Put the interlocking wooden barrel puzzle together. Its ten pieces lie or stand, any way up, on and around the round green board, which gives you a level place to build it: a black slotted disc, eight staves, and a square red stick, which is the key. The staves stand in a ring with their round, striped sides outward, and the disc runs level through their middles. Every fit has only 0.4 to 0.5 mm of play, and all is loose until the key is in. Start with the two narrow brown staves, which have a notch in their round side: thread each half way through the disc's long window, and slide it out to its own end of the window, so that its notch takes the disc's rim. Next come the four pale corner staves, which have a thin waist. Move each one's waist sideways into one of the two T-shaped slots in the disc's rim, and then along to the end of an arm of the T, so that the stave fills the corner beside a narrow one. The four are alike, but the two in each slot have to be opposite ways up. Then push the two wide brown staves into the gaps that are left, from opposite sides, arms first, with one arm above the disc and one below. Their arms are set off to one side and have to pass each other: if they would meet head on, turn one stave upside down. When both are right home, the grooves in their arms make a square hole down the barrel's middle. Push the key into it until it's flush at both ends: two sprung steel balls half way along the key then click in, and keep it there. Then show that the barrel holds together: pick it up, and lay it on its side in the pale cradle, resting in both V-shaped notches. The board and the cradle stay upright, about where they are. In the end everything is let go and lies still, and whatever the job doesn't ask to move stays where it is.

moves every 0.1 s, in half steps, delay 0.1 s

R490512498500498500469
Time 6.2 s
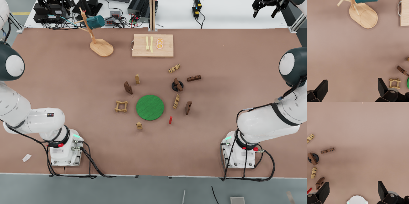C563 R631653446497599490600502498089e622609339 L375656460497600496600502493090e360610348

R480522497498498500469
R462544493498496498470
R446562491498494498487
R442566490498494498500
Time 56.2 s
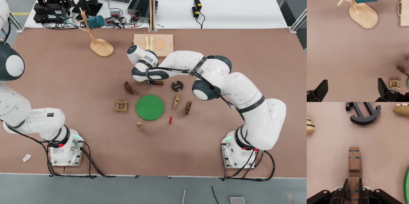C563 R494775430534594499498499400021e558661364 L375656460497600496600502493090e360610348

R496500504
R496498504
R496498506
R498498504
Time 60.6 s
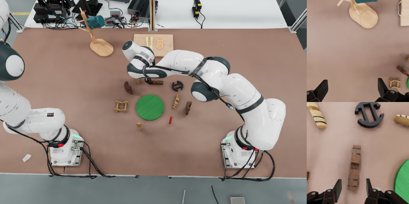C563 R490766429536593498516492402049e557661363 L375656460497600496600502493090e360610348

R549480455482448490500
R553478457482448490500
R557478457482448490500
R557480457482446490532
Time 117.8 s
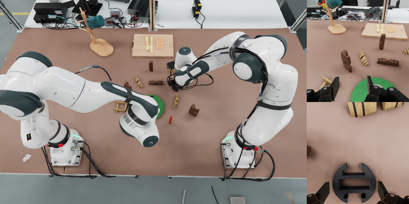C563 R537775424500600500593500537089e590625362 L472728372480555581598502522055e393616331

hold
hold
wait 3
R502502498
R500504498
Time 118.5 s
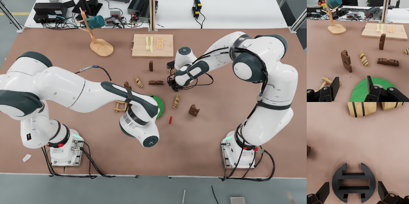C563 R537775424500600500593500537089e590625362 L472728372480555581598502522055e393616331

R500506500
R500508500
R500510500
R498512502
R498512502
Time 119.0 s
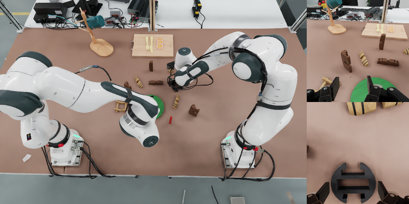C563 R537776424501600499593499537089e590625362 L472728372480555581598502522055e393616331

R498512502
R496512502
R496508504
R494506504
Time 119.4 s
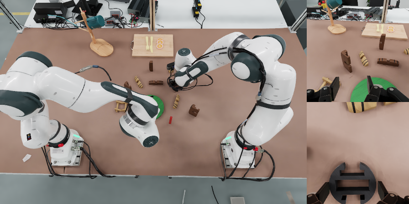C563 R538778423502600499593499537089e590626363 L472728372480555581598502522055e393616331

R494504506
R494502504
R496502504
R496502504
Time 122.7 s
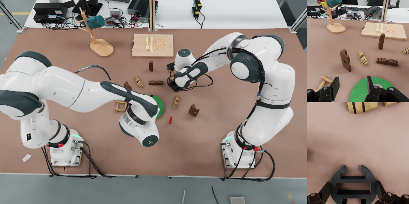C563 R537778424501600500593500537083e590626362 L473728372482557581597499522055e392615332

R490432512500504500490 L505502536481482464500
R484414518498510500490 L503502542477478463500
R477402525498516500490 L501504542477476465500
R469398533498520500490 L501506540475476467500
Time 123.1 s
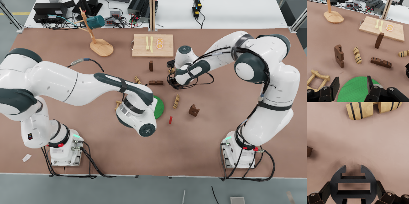C563 R537769425501600501594499534083e592623359 L476729379489566574594483530055e387613333

R467412533498518502490 L499506530479478473500
R461416535496518502490 L501510530479478475500
R459418535496520502490 L505512532479478475500
R459428531496520502490 L505512528479480479500
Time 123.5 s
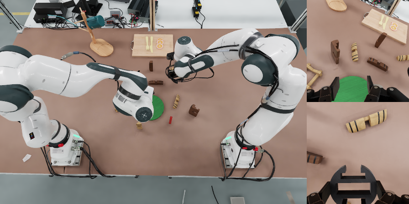C563 R535757429502600502596498527083e595619355 L477729385492573568588473539055e383612334

R457422533496520504490 L507514536479478479500
R455418533494520504490 L509514542477476477500
R459424531494518504490 L509514538479476479500
R457418535494520504490 L511514544477476479500
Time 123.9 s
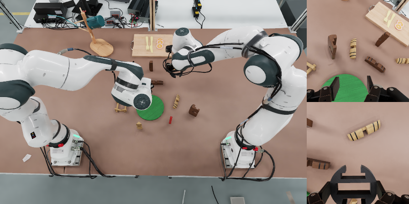C563 R531745434502600502598498518083e596618353 L478731392497580560580466550055e382612336

R455416535496520504490 L515516546477474479500
R457424531494518504490 L517514542479476481500
R455420531494518504490 L521518547477476481500
R455416533494520504490 L527524551475474479500
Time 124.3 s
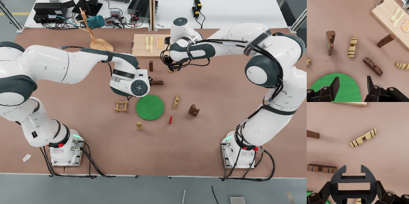C563 R528734438502600502600498509083e596618352 L478732399500585552570463561055e381612339

R457424531494518504490 L529528547478476483500
R455420533494520504490 L531536553476476483500
R453416533494520506490 L535544555474476483500
R453426531494518506490 L535544549476478487500
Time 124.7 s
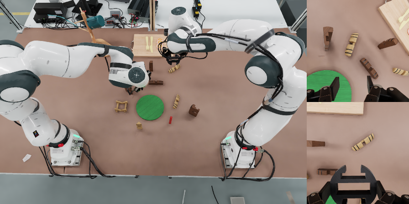C563 R526724442503600503600497501083e596618352 L480733405504589545559461571055e381612342

R451424533494518506490 L535548555474478487500
R449424537494518504490 L535550557474478487500
R449434535492518504490 L535546551476482487500
R445432539492518504490 L533552555474480487500
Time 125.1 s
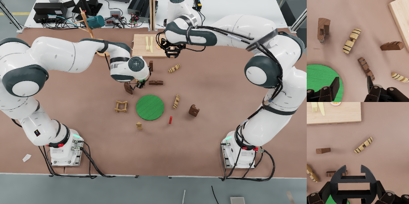C563 R523711446502600503600498492083e596618353 L482737412508593536546465581055e385615347

R443430541492518504490 L535556553472478487500
R445438539494516506490 L533554547474480489500
R445434541494516506490 L535560549472480489500
R445430541494518506490 L537568547470478487500
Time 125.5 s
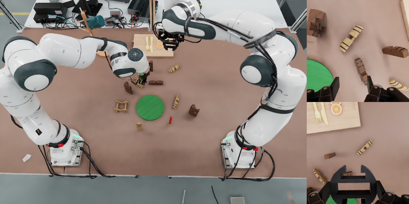C563 R519699451502600504598498482083e593621356 L484743420511596526532471590055e388618354

R449442535492516506490 L535562539472482489500
R451456529492512506490 L535570539470480489500
R457474523492508506490 L535574535470478489500
R462488517492504504490 L535568529472482489500
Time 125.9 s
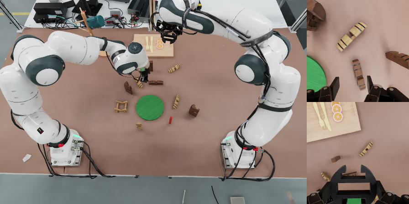C563 R516690454502600503597499475083e590624359 L485750426514598517520481596055e391623361

R466494513492504504490 L535566523474484491500
R468496511492502506490 L532560517476486491500
R470498509494502506490 L532554513478488493500
R472498507494502506490 L530548511480490493500
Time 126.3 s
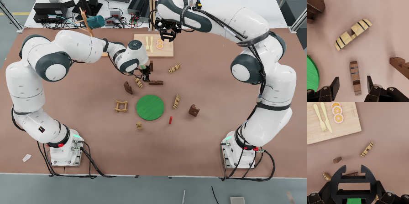C563 R515689456503600503597498474083e589625361 L487757429517598510510488599055e393628367

R474498505494502506490 L528544507482492492500
R474500503492500504490 L524538505482494494500
R476500503492500504490 L524536503484496494500
R476502503492500504490 L522534503484496494500
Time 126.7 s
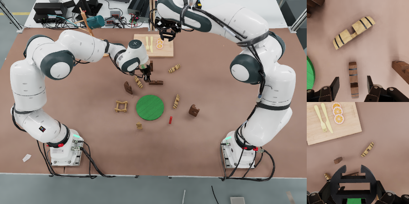C563 R515688456503600503596498473083e588626361 L487760431518598507506492600055e394630370

R476504505494500506490 L522536501484496494500
R478502507496500506490 L522534501484496494500
R482494508 L522530499486498496500
R488486508 L520524497488500496500
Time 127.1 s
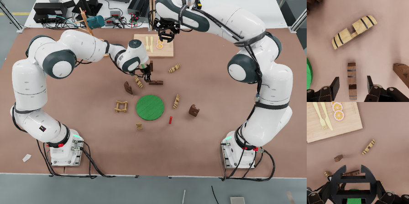C563 R512691456501600499596498473083e587628363 L488762432519598504502495600055e395632372

R494482504 L520520495488502496500
R498484502 L520518495488502496500
R502492500 L518518496490502496500e512520512
R504498498 L514518498490502498500e512518512
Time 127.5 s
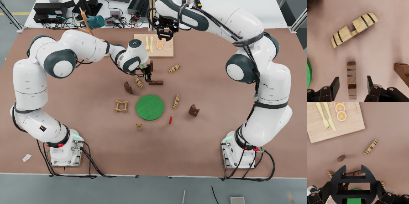C563 R511689457500600500596500473083e586629364 L489763432521598503502497600055e395633373

R504502498 L508516498494502500500
R504504498 L504508498
R504504496
R504504496 L498496496
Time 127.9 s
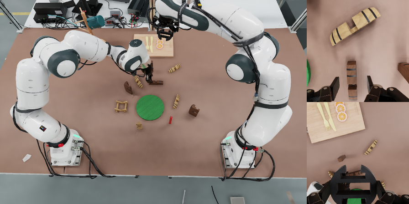C563 R511688457500600500596500473083e586629364 L491766432522598499503500600055e396636375

R504504496 L498494496
R504504496 L496494496
R504502498 L494494498
L494494500
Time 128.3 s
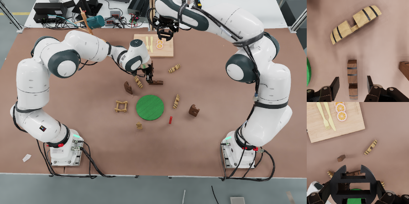C563 R511689456500600500596500473083e586629364 L491766431521598499503500600055e397636375

L492494500
L494494500
L494496498
L494498496
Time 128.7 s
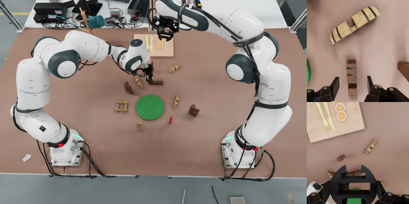C563 R512689456500600500596500473083e586629364 L491765432521598499503500600055e397635375

L496500496
L496502496
L496502496
hold
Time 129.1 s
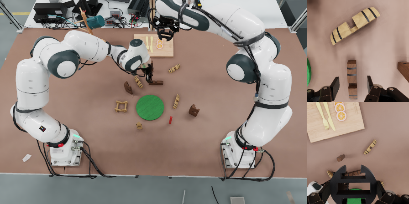C563 R512689456500600500596500473083e586628363 L490765431521598499503500600055e397635375

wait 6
L502504502
L504508500
L506516500
L508526500
L512534500
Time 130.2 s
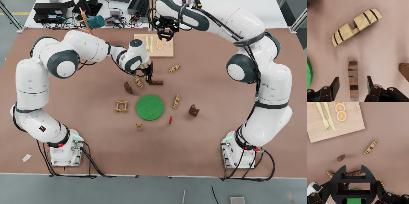C563 R512689456500600500596500473083e586628363 L490765431520598499503500600055e397635374

L514538500
L518538502
L518538504
L518536506
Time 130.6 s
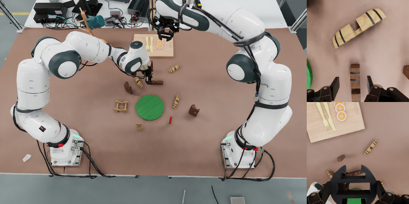C563 R512689456500600500596500473083e586628363 L490768430520598499504501600055e398636375

L518534508
L518528510
L520526509
L520524509
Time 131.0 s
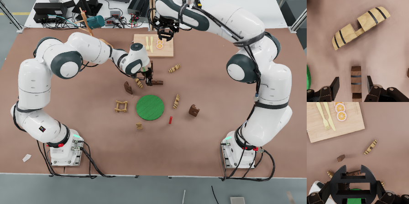C563 R512689456500600500596500473083e586628363 L490771429520598498504501600055e399637375

L520522511
L520520511
L520518511
L520516511
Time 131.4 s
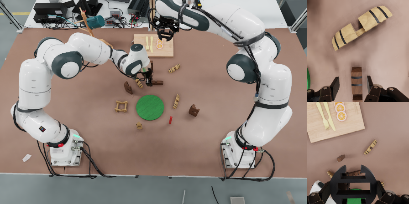C563 R512689456500600500596500473083e586628363 L490772429520598498504501600055e399638376

L520514513
L518514512
L512512510
L506508506
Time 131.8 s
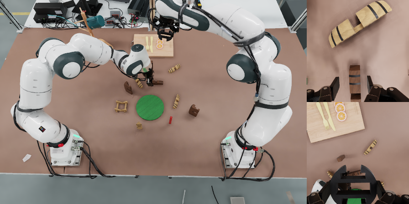C563 R512689456500600500596500473083e586628363 L492773430521598499504500600055e400639376

L502502504
L498496502
L496494500
L496494498
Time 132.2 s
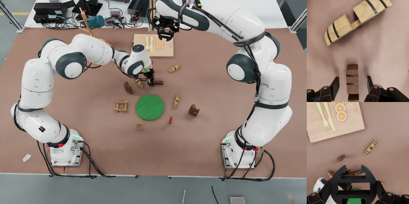C563 R512689456500600500596500473083e586628363 L493774430522598499503500600055e401641377

L494496498
L494496496
L494496496
L494496496
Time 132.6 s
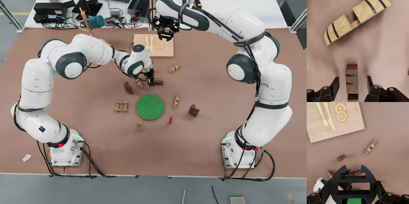C563 R512689456500600500596500473083e586628363 L493774431521598500503500600055e401641377

L494496496
L494496496
L494498496
L494498496
L494500496
L496500496
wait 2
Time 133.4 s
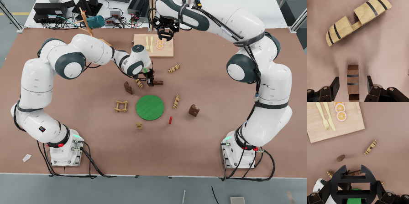C563 R512689456500600500596500473083e586628363 L492774430521598499503500600055e400640377

L500502502
hold
L500504502500500500460
L502504502500500500460
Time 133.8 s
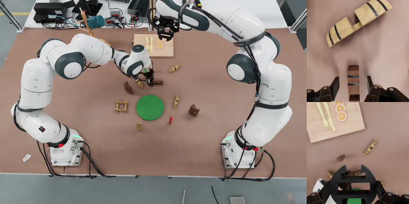C563 R512689456500600500596500473083e586628363 L492774430521598500503500600054e400640377

L502502500500500500460
L502502500500500500464
L502502500500500500479
L502504500500500500479
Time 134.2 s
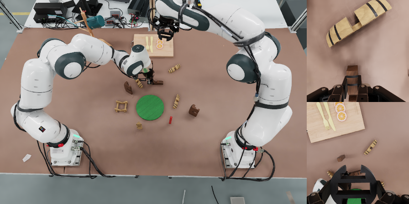C563 R512689456500600500596500473083e586628363 L492774430521598500503500600021e400640377

L502504500498500500479
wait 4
L502496500
L502488500
L502466502
L502444502498500496490
L504408504496502488490
L504380506493504480490
L500358506491506470490
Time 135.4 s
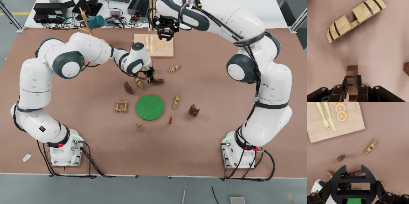C563 R512689456500600500596500473083e586628363 L494768431523597500503500600021e398638376

L494350506489508464490
L490352506489510460490
L490356508491512456490
L494366512491512454490
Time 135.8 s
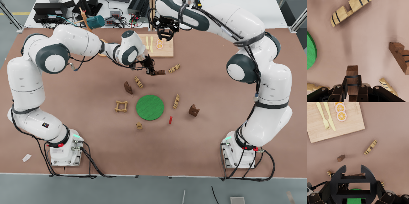C563 R512689456500600500596500473083e586628363 L495748434540591495505504600021e387631376

L498374514491512452490
L502386518491510452490
L507396522493510452490
L509406526493510450490
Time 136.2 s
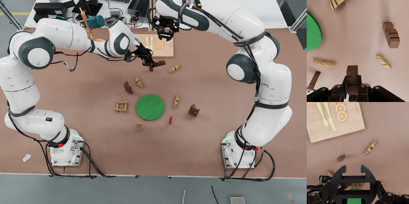C563 R512689456500600500596500473083e586628364 L496730438560579488510507599021e376627377

L513414530493510448490
L519426536493508446490e451526541
L525434543493508444490e453542555
L529442547492508442490
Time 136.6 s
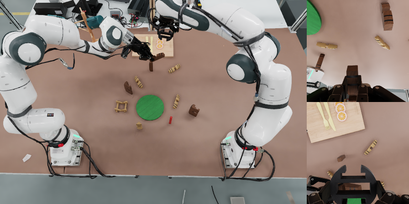C563 R512689456500600500596500473083e586628364 L495720441575564483515508598021e368627380

L531446551492506440490
L531452553492504438490
L529458555492504438490
L527464555492502436490
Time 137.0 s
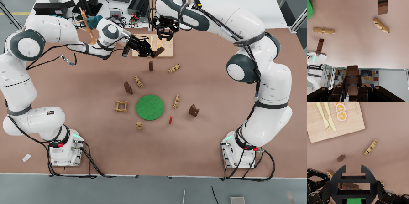C563 R512689456500600500596500473083e586628364 L497716446588543477522508597021e361637389

L525466555492502436490
L523472555492500436490
L521476555492498436490
L519482554492496434490
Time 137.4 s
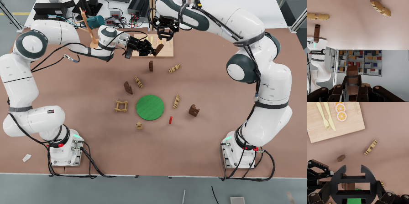C563 R512689456500600500596500473083e586628364 L499716450594522473526506596021e357649398

L517486554492496434490
L517486550492494438490
L517486550492492442490
L525472541495490454490
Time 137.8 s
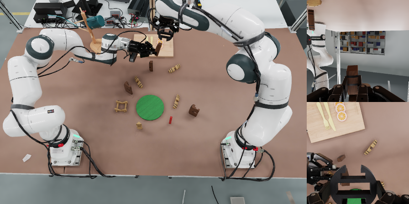C563 R512689456500600500596500473083e586628364 L501719453595495470530503595021e355667406

L535462533497490464490
L533458527499490476490
L539450521500492482490
L540446517502492486490
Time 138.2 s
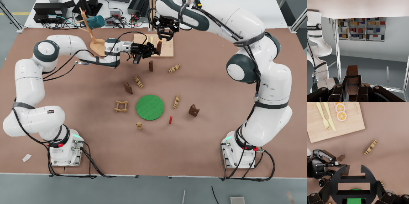C563 R512689456500600500596500473083e586628364 L504718454594484471530502595021e356676408

L534450517502492488490
L530458517502490490490
L519470520500490492490
L511478522500490494490
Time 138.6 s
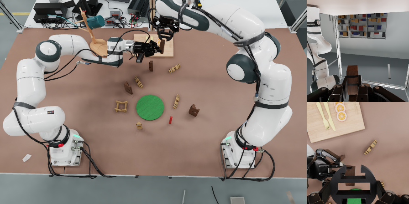C563 R512689456500600500596500473083e586628364 L509713453594482470531501595021e359676408

L507482524500490494490
L507484526500490494490
L507484526500490494490
L507484524500490494490
L507486520502490496490
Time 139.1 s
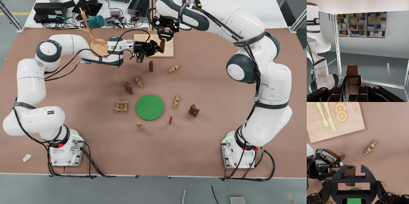C563 R512689456500600500596500473083e586628364 L509712455594480471530501596021e359676408

L506492514502494498490
L504496506
hold
hold
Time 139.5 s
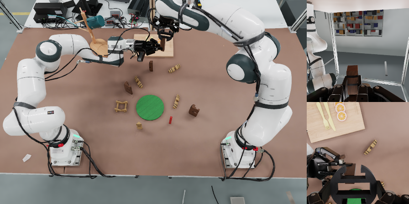C563 R512689456500600500596500473083e586628364 L510711456594480473527500596021e359676408

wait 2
L500498498
L502494498500498498490
L502488496
L504482494502496498490
